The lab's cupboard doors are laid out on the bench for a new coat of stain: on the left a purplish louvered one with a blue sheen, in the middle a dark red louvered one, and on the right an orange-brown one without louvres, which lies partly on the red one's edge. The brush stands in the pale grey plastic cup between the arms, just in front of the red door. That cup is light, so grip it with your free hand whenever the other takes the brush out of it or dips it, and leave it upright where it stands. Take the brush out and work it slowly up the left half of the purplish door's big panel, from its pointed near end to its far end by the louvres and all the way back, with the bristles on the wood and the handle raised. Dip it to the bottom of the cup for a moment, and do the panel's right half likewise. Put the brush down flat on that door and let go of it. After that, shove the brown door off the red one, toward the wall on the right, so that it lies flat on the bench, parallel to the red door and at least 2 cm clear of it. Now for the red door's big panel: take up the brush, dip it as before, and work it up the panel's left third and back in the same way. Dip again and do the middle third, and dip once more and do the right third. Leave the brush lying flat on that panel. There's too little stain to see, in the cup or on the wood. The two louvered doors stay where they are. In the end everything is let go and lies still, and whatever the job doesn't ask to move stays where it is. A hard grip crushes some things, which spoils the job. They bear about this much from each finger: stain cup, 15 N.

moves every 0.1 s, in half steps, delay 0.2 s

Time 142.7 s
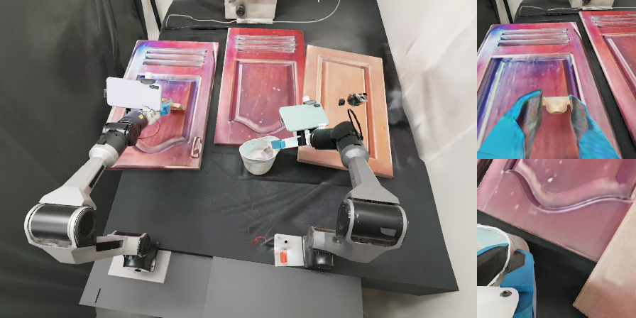C560 R530696378459579545590527535007 L435678415513552584599500484024

L501510518
L501510521
L502510523
L502510523
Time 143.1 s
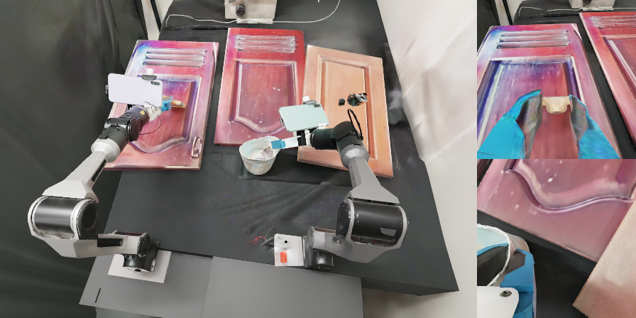C560 R530696378459579545590527535007 L436678419513552584599500484024

L501510521
L501510521
L501510514
L501510514
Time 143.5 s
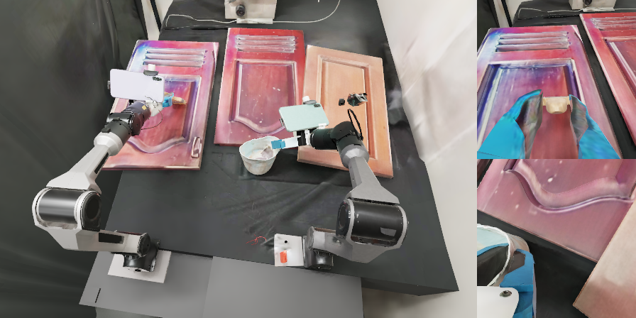C560 R530696378459579545590527535007 L436678423513552584599501484024

L502510517
L501510521
L501510521
L501510521
